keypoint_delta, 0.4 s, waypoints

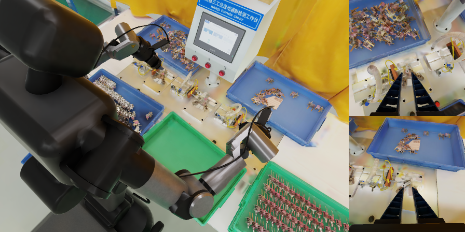R 340 874 435, 30 78 54, 88 -1 -47, 22. L -71 876 803, 45 85 27, 53 -1 -85, 22. Camera 959, 0 86 50, 100 0 0

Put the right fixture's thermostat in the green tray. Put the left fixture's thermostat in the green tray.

R510533519505499499497499503 L519531512497501504502501496
